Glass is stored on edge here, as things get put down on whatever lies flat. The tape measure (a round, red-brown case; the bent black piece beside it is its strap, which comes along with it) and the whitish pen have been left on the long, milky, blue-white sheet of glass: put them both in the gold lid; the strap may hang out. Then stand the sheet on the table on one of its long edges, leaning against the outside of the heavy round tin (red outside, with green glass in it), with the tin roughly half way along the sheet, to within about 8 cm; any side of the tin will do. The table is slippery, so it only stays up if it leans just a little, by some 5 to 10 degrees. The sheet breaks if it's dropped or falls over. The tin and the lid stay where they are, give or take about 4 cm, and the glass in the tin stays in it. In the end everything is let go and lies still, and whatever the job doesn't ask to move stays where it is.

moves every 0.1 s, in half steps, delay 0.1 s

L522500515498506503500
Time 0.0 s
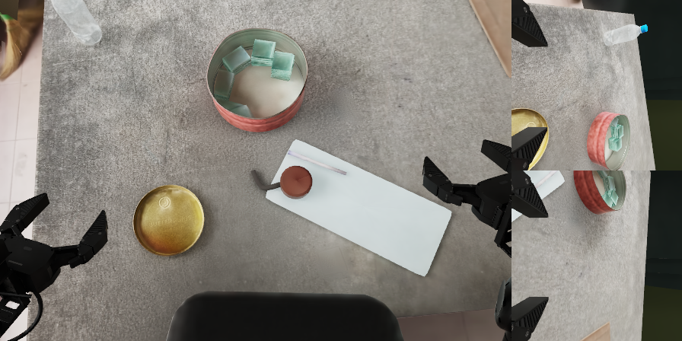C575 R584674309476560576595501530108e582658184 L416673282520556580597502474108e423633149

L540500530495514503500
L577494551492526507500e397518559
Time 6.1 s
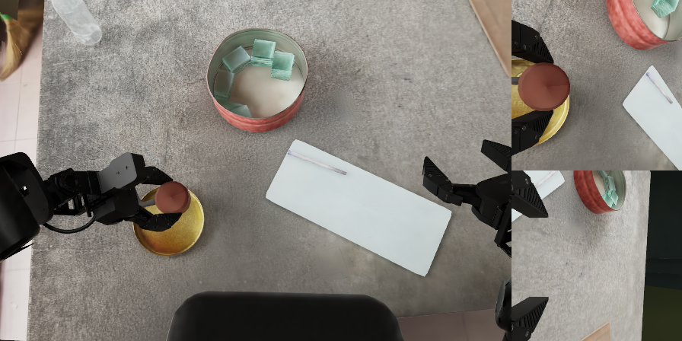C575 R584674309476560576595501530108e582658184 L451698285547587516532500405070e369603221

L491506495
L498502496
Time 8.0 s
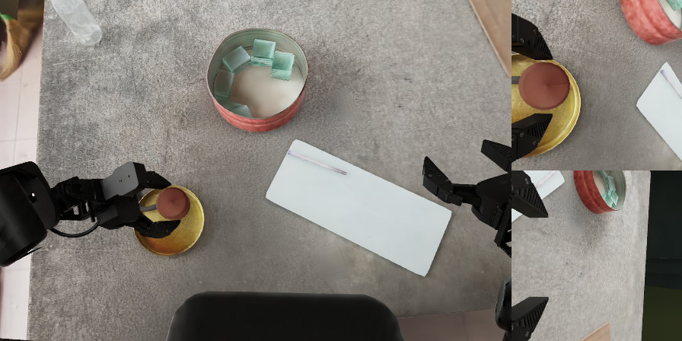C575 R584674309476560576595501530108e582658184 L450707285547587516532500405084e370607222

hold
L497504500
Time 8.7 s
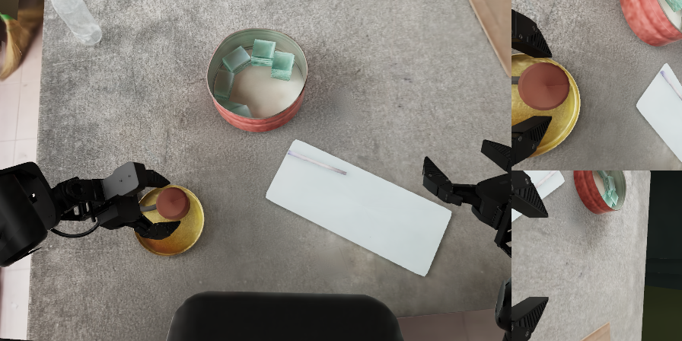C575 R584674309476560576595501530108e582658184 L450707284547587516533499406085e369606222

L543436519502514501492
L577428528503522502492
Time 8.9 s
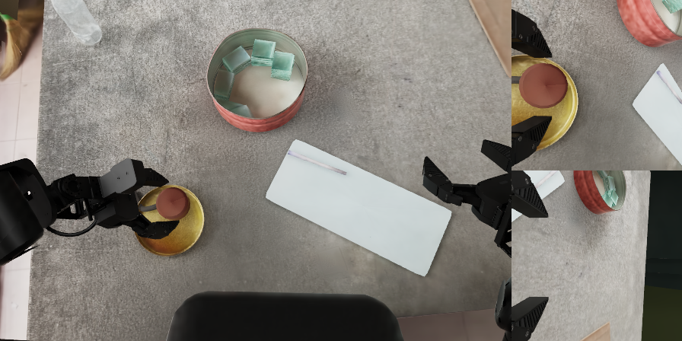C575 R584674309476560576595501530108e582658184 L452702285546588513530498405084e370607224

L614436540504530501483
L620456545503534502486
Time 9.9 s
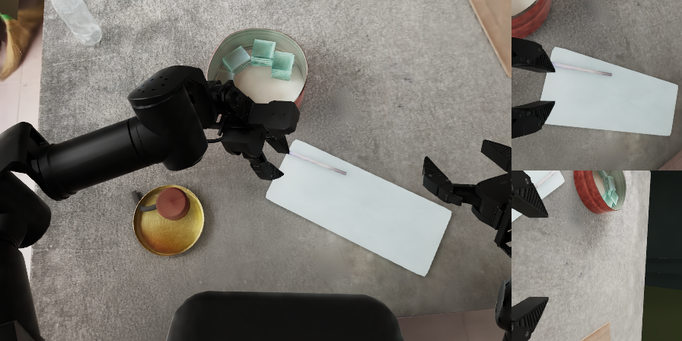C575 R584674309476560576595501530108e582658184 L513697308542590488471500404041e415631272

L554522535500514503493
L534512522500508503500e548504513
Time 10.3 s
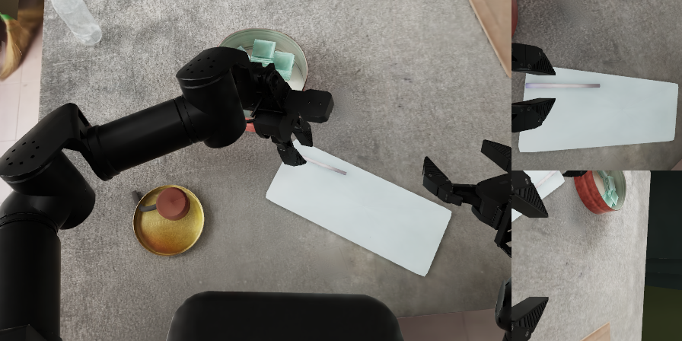C575 R584674309476560576595501530108e582658184 L521700312539591485464500407034e427631276

hold
hold
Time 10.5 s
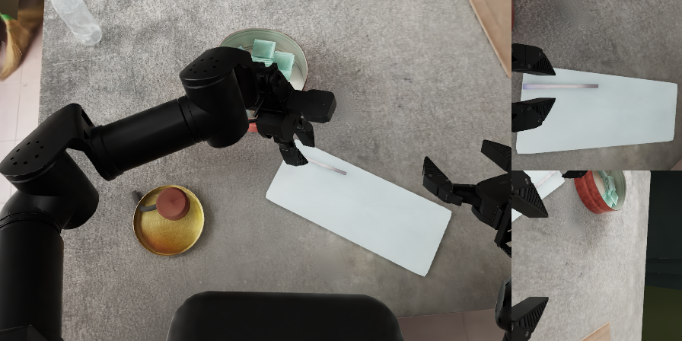C575 R584674309476560576595501530108e582658184 L521701313539591485464500407034e427631276

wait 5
L504518498
L505536497
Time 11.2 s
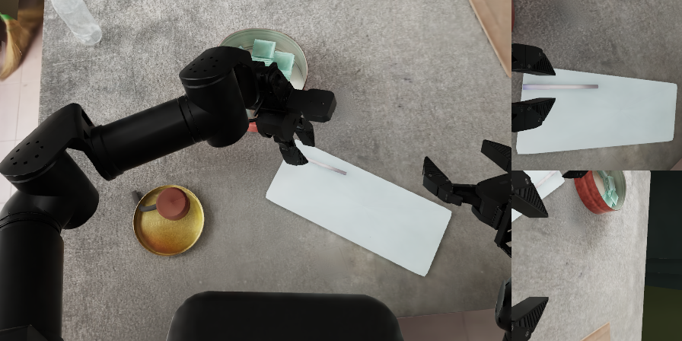C575 R584674309476560576595501530108e582658184 L521701313539591485464500407034e428632276

L505544494500500500491
L502542494500500500491
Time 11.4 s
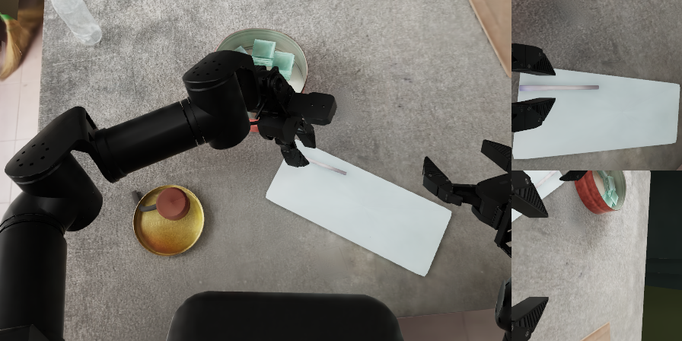C575 R584674309476560576595501530108e582658184 L522705312539591485464500407032e429633276

L501530496500500500492
L498520499
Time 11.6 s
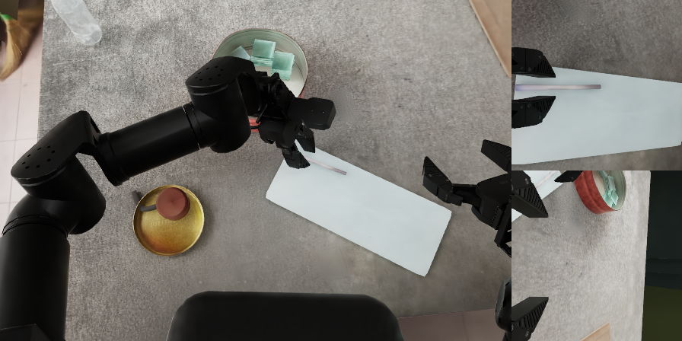C575 R584674309476560576595501530108e582658184 L522709312539591485464500407026e429634275

L500508500
L498506499
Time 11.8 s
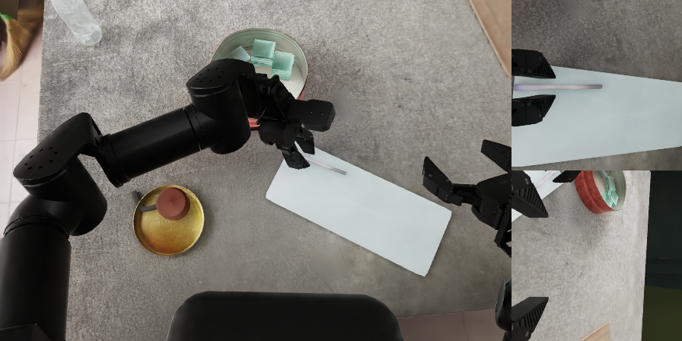C575 R584674309476560576595501530108e582658184 L522709312540591485463501407025e429635275

L497506498
L497506498
L498506499
L498506499
L497506498
L497506498
L498506499499498502481
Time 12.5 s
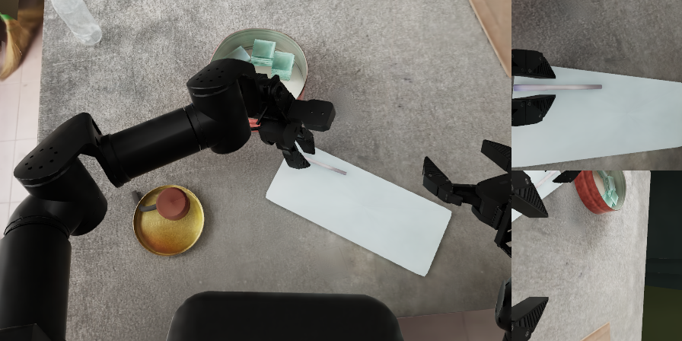C575 R584674309476560576595501530108e582658184 L522709312540591485463501407025e429635275

L498506499499498502481
L497506498499500502486
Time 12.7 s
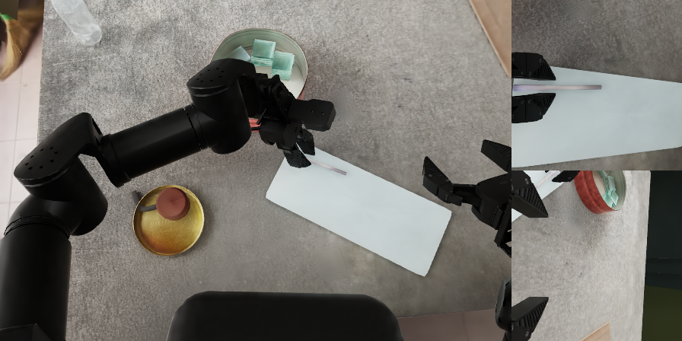C575 R584674309476560576595501530108e582658184 L523709313540591485464501407010e430635275

L494506495
L495506496
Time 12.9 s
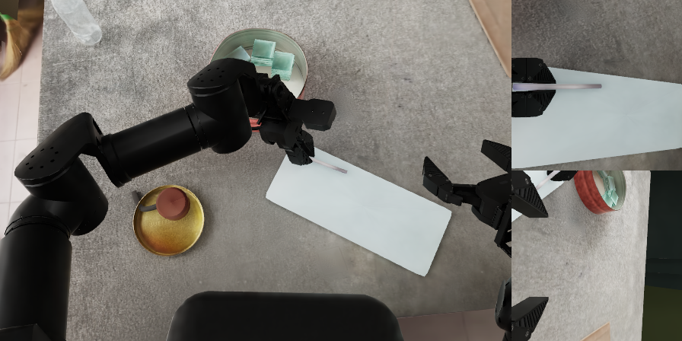C575 R584674309476560576595501530108e582658184 L523709313540591485464501407010e430635275

L495506496
L491484495
L489462494
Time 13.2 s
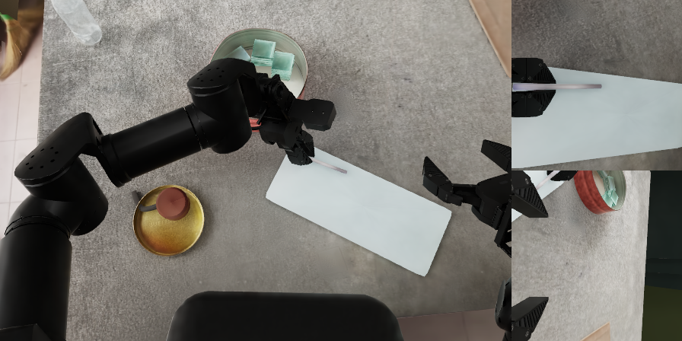C575 R584674309476560576595501530108e582658184 L522708312539591484464499407010e429634275

L464436481502494501491
L438420466503490500491
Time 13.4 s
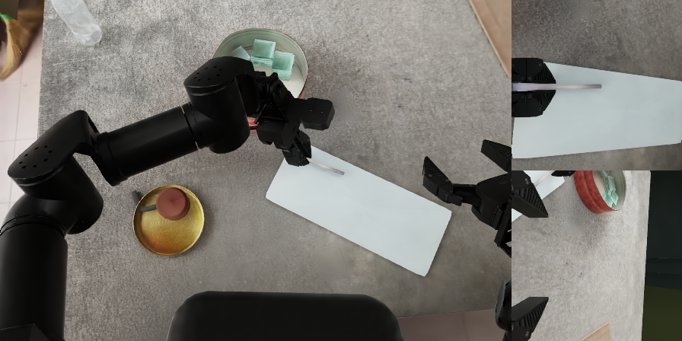C575 R584674309476560576595501530108e582658184 L518703310538591485466499406010e424633274

L412434453502488501491
L404450444502488501491
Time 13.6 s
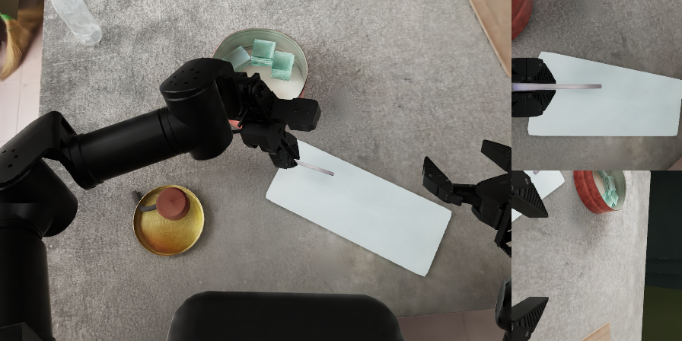C575 R584674309476560576595501530108e582658184 L509696306538592487471499404010e414631271

L395468437502486501491
L390476436502484501491
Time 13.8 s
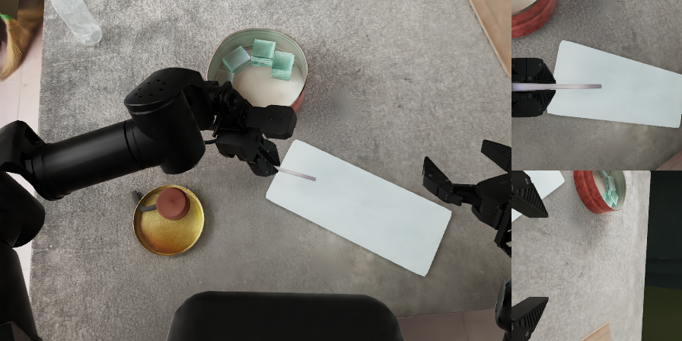C575 R584674309476560576595501530108e582658184 L497694300538592490476499403010e403629265

L389484437502484504491e403490410
L388492439502486504491e409484402
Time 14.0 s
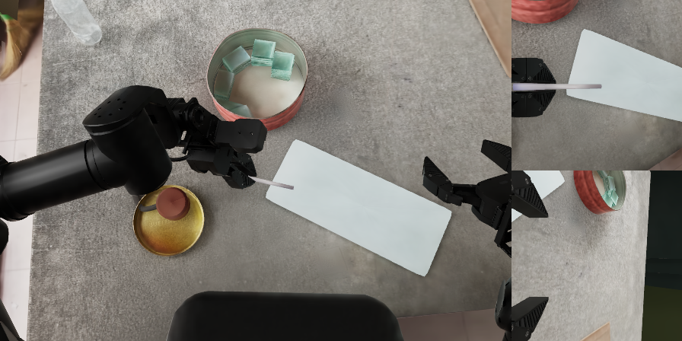C575 R584674309476560576595501530108e582658184 L485692294536593493483499401010e392627256

L389500437500486503491
L384506444500484503491
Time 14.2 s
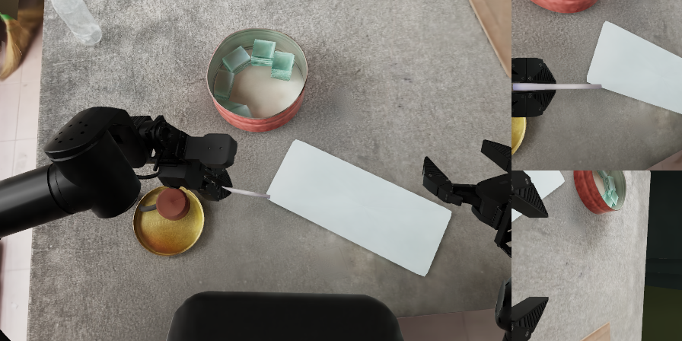C575 R584674309476560576595501530108e582658184 L473693287536593495488499401010e383624246

L384510446500484503491
L381516447502482504491
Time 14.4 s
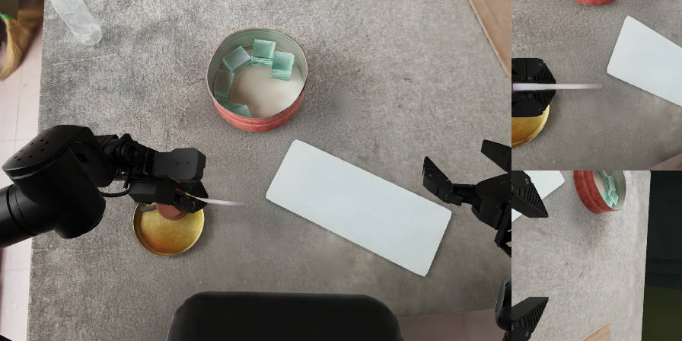C575 R584674309476560576595501530108e582658184 L461694282535594497494499400010e375616234

L395518452502484504491
L407518457499488504491
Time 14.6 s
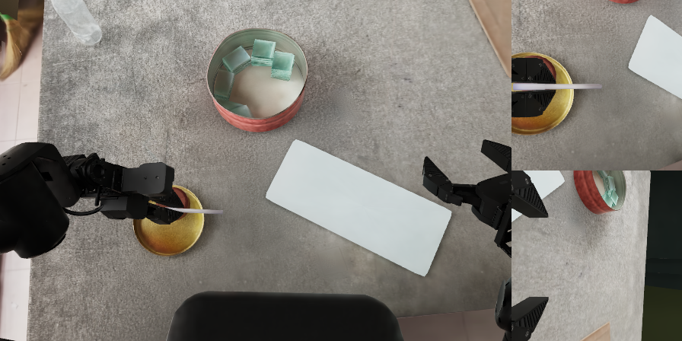C575 R584674309476560576595501530108e582658184 L449696277534594500501500400010e370607225

L437512470500492503491
L457508481499494502491
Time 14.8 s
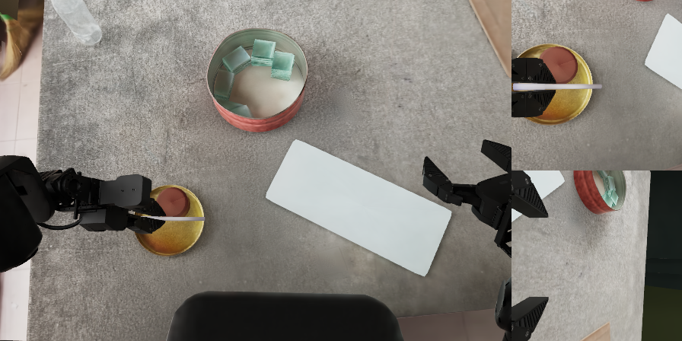C575 R584674309476560576595501530108e582658184 L442698274533595502504501400010e369600219

L483502489
L494502498
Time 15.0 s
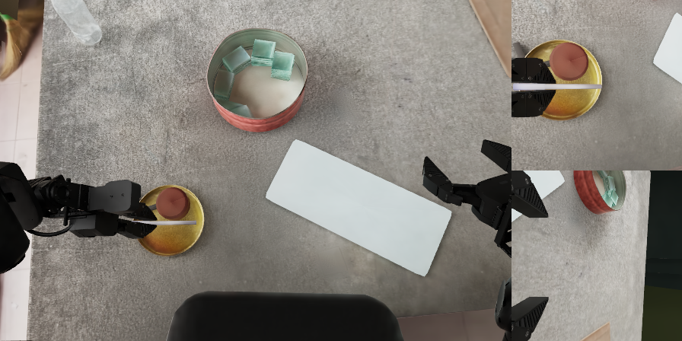C575 R584674309476560576595501530108e582658184 L440698273533595501505500400010e368597218

hold
hold
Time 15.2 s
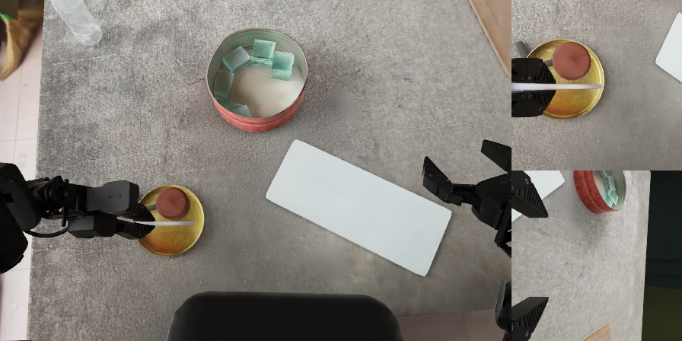C575 R584674309476560576595501530108e582658184 L440698272533595501505500400010e368597218

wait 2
L500512503500500503491
L500526503499500507491
L506534499
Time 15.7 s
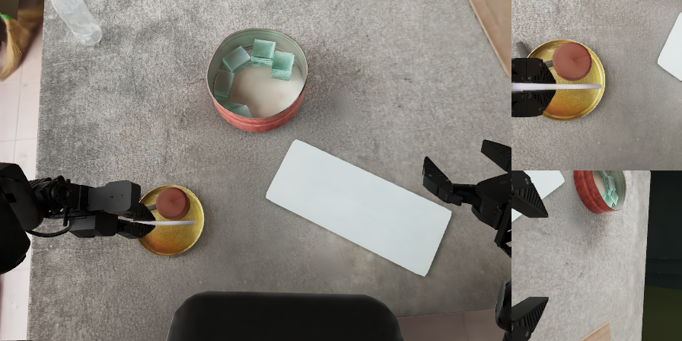C575 R584674309476560576595501530108e582658184 L439701273530595502505500400010e368599219

L508534499
L510530500500500497491
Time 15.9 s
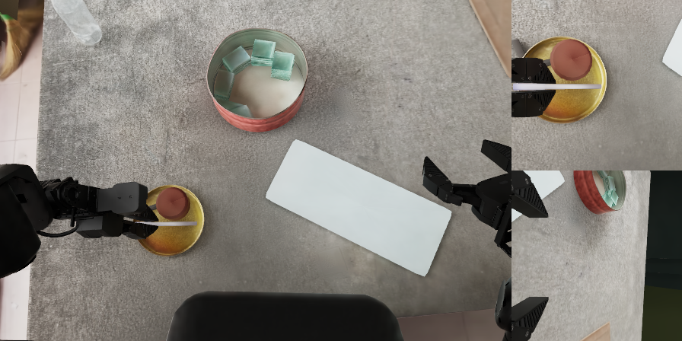C575 R584674309476560576595501530108e582658184 L441704273530595501505500400009e369602220

L513522500500500490491
L508518499501500486491
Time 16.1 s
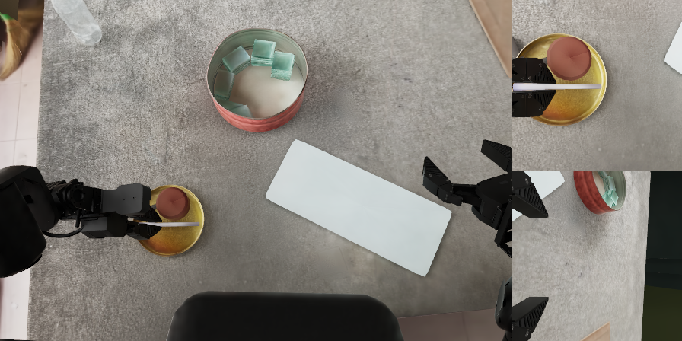C575 R584674309476560576595501530108e582658184 L443706273533594502504500400009e369603220

L498518499500498484491
L493514499499498492514
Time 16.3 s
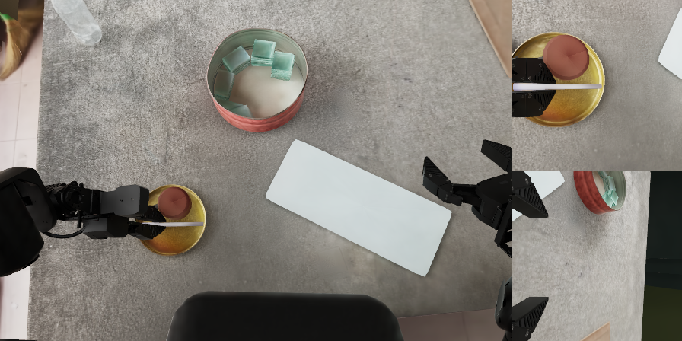C575 R584674309476560576595501530108e582658184 L443708273539592502504500400009e369603220

L491508498498500499514
L498500499500500500512
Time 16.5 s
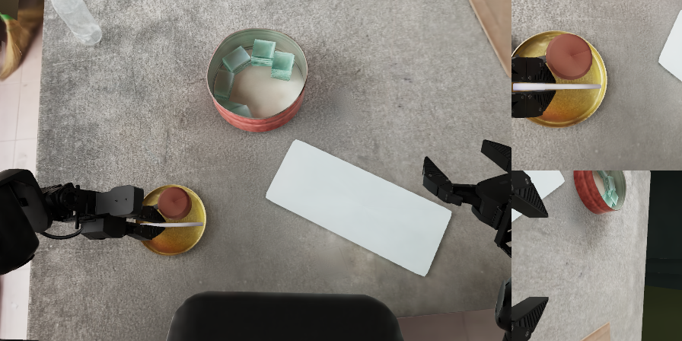C575 R584674309476560576595501530108e582658184 L442709273540592502505500400018e369603220

L498500499500500500505
hold
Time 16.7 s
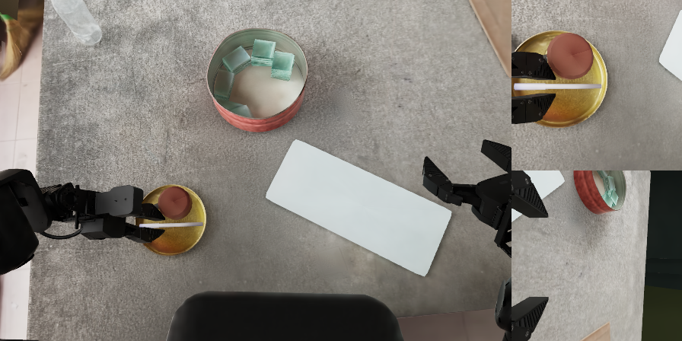C575 R584674309476560576595501530108e582658184 L442709273540592502505500400022e369603220

hold
hold
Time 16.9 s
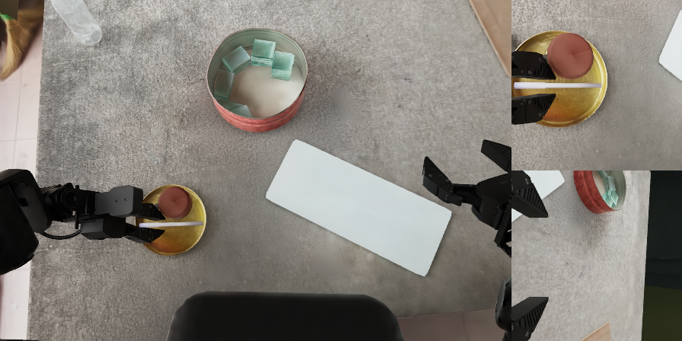C575 R584674309476560576595501530108e582658184 L442709273540592502505500400022e369603220

hold
hold
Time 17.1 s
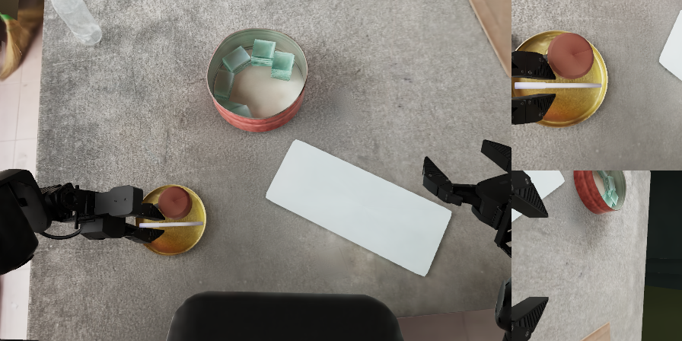C575 R584674309476560576595501530108e582658184 L442709273540592502505500400022e369603220

hold
R491504498495494496500 L500480500
R482510494491486493500 L500458497
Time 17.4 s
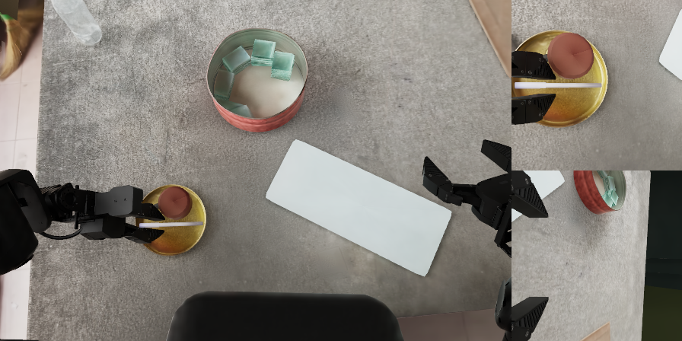C575 R583675309475561575595501531108e584658184 L442708272540592501505499400022e369601219

R469512491486476486492 L526430503504500495500
R462518487479470481492 L552416503503502490500
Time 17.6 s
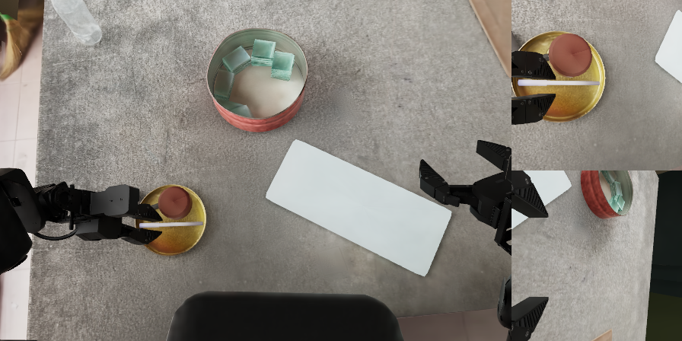C575 R581677307472566569592499538107e590656187 L444701272541591501506498400022e368599218

R457518489478468480488 L585428506504504482492
R457518489479468481491 L604446511503504480492
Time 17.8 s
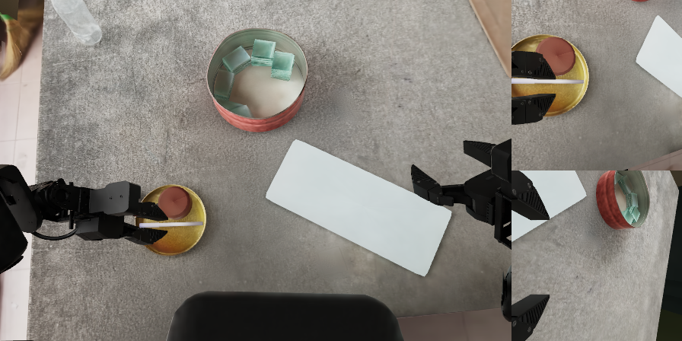C575 R577679306470574560587496548100e599653192 L451694272546589501505499400020e368599219

R455518490479466481490 L621464509501504476489
R457520489477466481493e577452592 L625474510503504474492
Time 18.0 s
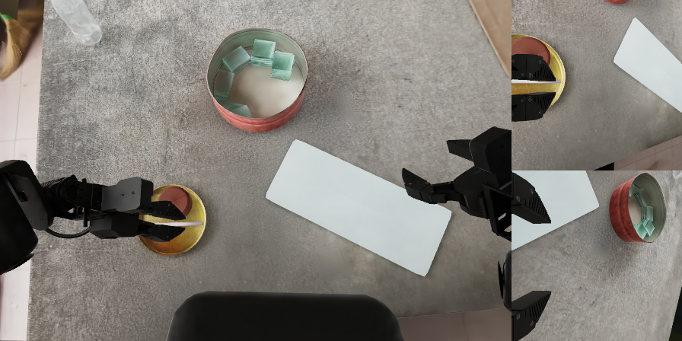C575 R572681304468581550581495559094e608649200 L463690273554584501503499400014e369604222

R462520490478468480490 L626486505501504476493
R468520492481468479493 L626490505501504476500
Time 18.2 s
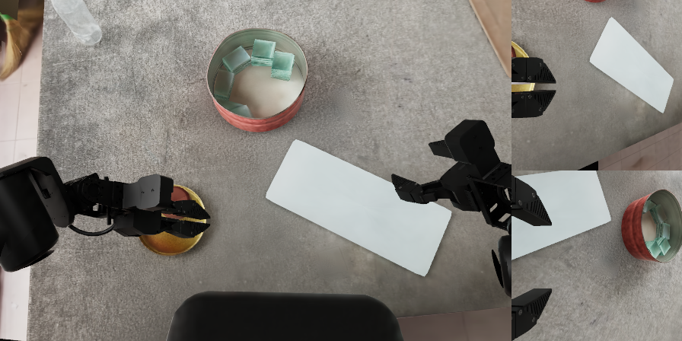C575 R567683303468586539573495568089e615644210 L477689273561579500502499400008e372611227

R465524490478468480491 L627500504500504477500e544608538
R471524492476470479493e555396628 L624508501499502479500e558616530
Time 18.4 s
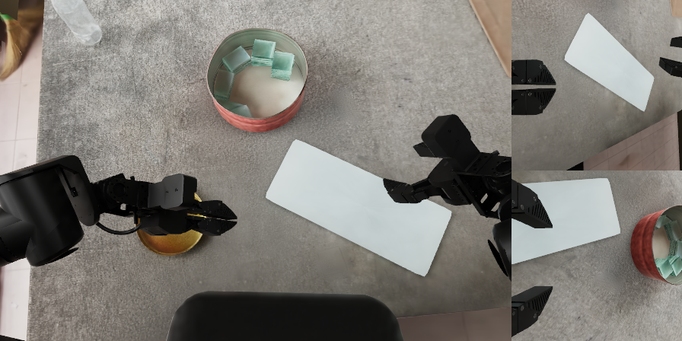C575 R563687301469591529564497577083e621637220 L490688274567574500500500400004e376622231

R477526497477470477492e531404632 L625514500500500477496
R480528499477468474494e505422626 L621522502501502480500
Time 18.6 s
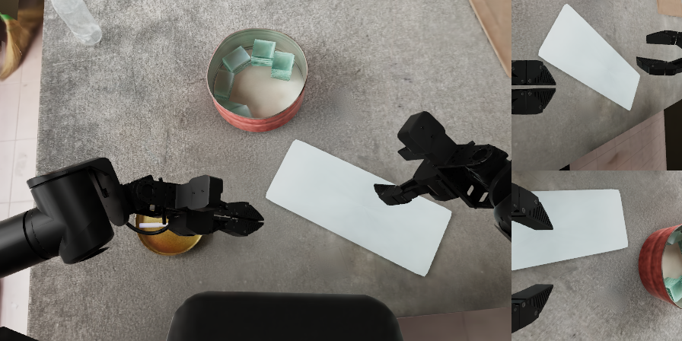C575 R559690299473595517555500584079e624629232 L503689274573568500500501400001e382633235

R483536499477468477493 L619532492499502482500
R482540501479466478495 L619536492499502482500
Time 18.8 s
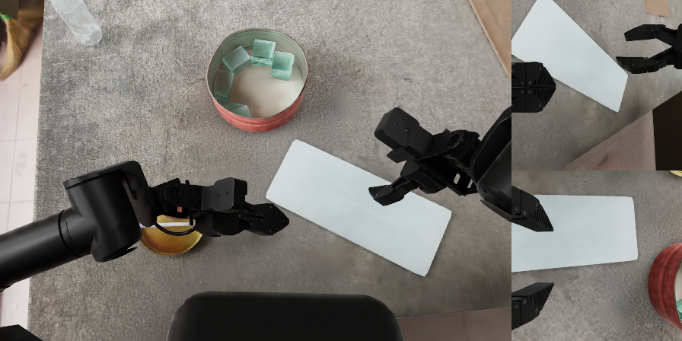C575 R557694298479598506545504589075e623623243 L515692274577563500499501400000e390642237

R487544500482470481500 L602542484497502488500
R490546500484474485500 L586544484499500492500e571562495
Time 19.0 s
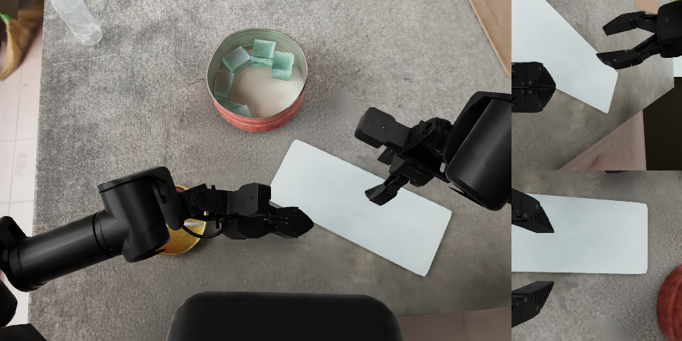C575 R555698298485599497535508593072e620619251 L526696272581559499498500400000e397649238

R499536502489482488500 L555534485e548544487
R500524503493490492500 L534524483
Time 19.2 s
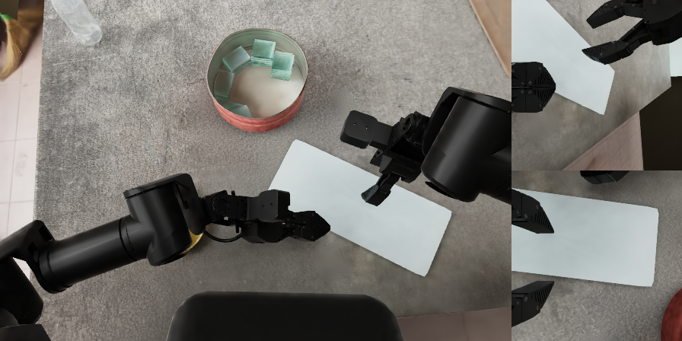C575 R555703298490599491529511595072e617618256 L533700270582557498498500400000e402653238

R500510503 L512512497
L506504499
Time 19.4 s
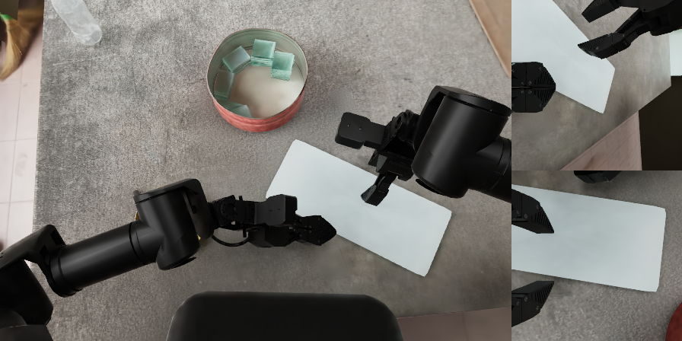C575 R555704298492599490528512595072e616617258 L534701270582558498498500400000e404655237

hold
hold
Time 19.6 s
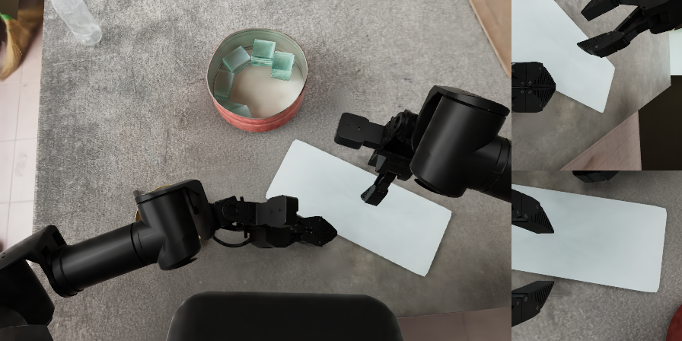C575 R555704298492599490528512595072e616617258 L534702270582558498498500400000e404655237

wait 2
R502512501 L507510498
R504526501 L511520496
R507532498 L511528493
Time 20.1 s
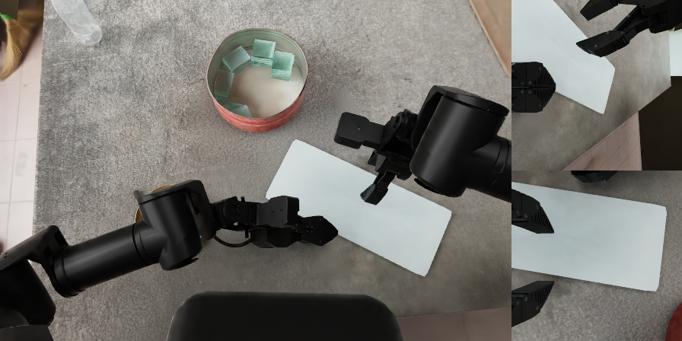C575 R556706299491599491528511595072e616618257 L535703270582557499498501400000e405656237

R507532495 L508528496
R502528497 L505526497
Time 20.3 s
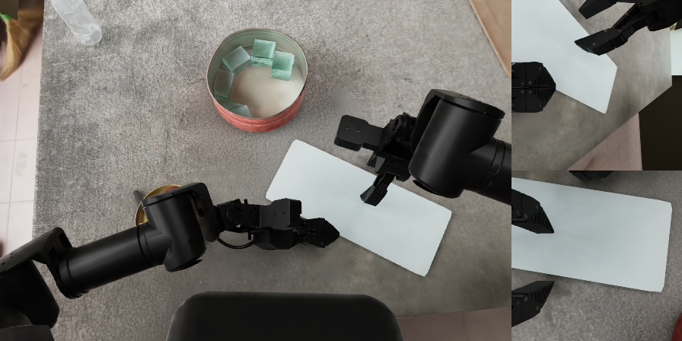C575 R556709299491599491528511595072e616619257 L536706269582557499498501400000e406656236

R501526496 L502522497
R500518497 L501516498
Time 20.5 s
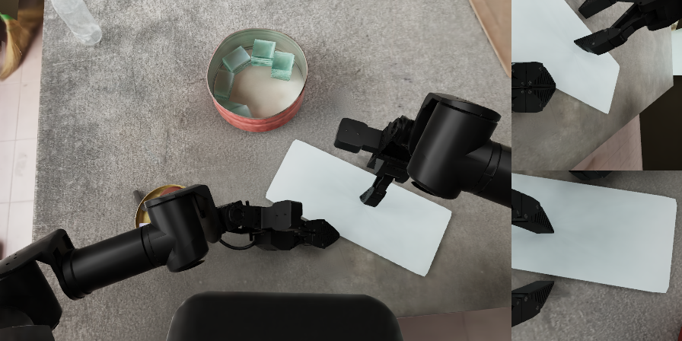C575 R556711299491599490528512595072e616620257 L537708269582557499498501400000e407657236

R502512497e502492504 L500510500
R501506498e502490504 L498508499
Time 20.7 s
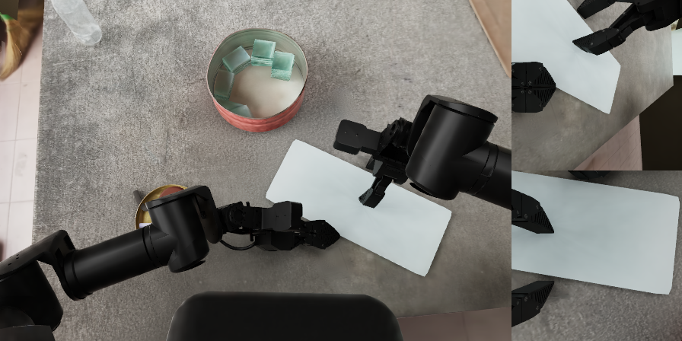C575 R556712299491599491528511595072e616619257 L537709269582557499498501400000e407657236

R504504495 L498508499
R504506495 L498506499
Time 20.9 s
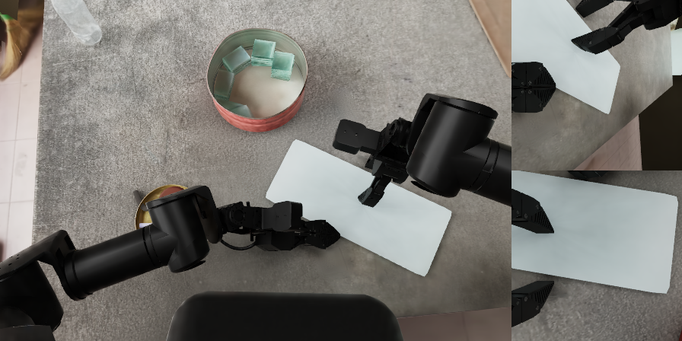C575 R556712299491599491527511596072e616619257 L537709269582557499498501400000e407657236

R504506495 L496506499
R504504495 L496508499
R504504495 L496506499
R504506495 L496506499
R504506495 L496506499
R503504490 L498506503
R500502484 L501504506
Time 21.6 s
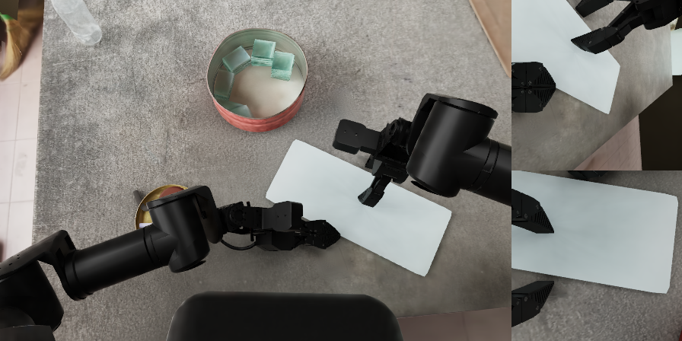C575 R556712299491599491527511596072e616619257 L537709269582557499498501400000e407657236

R496502479 L503506512
R495502478 L503508515
